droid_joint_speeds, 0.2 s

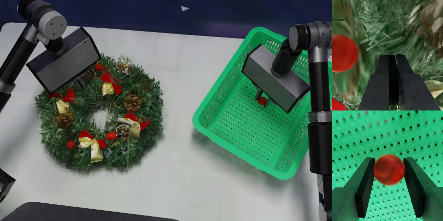R joints 132 -89 -101 -74 9 115 53, 513 -244 44, -1 0 -100, -66 -75 0, 22. L joints -113 -93 119 -95 -22 116 -84, 487 222 58, -11 -17 -98, 71 -70 4, 0. Camera 76 -42 974, 38 4 -92, 11 -99 0

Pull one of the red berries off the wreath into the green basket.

[-0.03, 0.00, -0.01, 0.03, 0.00, -0.07, 0.00, 1.00, 0.00, 0.00, 0.00, 0.00, 0.00, 0.00, 0.00, 1.00]
